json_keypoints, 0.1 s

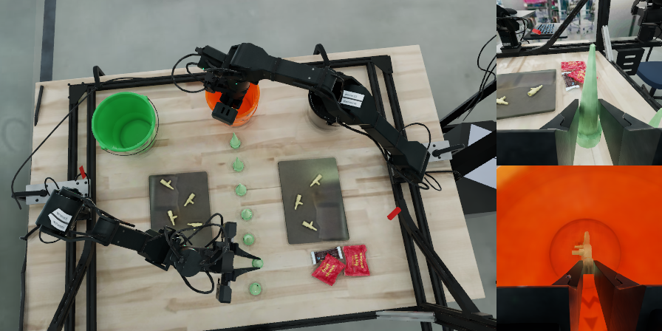R 258 -2 74, 9 17 -98, 87 -49 0, 9. L -200 -13 102, -18 -95 -26, -98 18 0, 17. Camera -194 -6 1035, 25 -2 -97, -11 -99 -1
{"right": {"points": [246.3, -21.5, 191.4, 245.0, 5.4, 73.5, 270.1, -8.6, 73.6]}, "left": {"points": [-178.8, 101.4, 133.2, -218.1, -9.3, 102.2, -181.7, -16.0, 102.3]}}

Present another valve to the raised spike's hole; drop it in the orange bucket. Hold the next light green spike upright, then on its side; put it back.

{"right": {"points": [249.2, -18.1, 182.7, 241.3, 9.9, 64.5, 277.5, -10.2, 64.5]}, "left": {"points": [-178.9, 101.5, 133.1, -209.9, -10.7, 102.1, -190.3, -14.3, 102.2]}}
